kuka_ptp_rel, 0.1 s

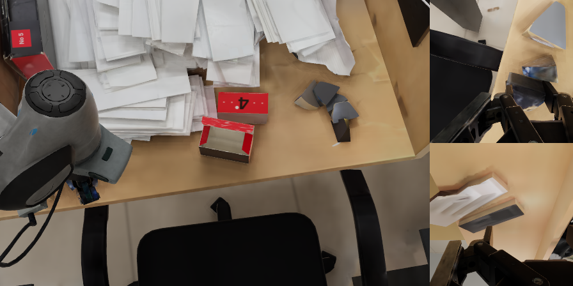R joints -2 -64 -8 -159 -5 127 -6, 353 -506 403, 51 -1 -86, -1 100 -2, 87. L joints 31 -7 -78 -161 1 149 26, 244 245 37, -4 23 -97, 96 29 3, 40. Camera 6 -11 861, 32 0 -95, -13 -99 -5

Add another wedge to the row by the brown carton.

R: GRIP(88.0)
L: PTP_REL {A1 -0.67, A2 3.73, A3 2.60, A4 0.52, A5 8.74, A6 -0.67, A7 -6.13}
L: GRIP(0.0)
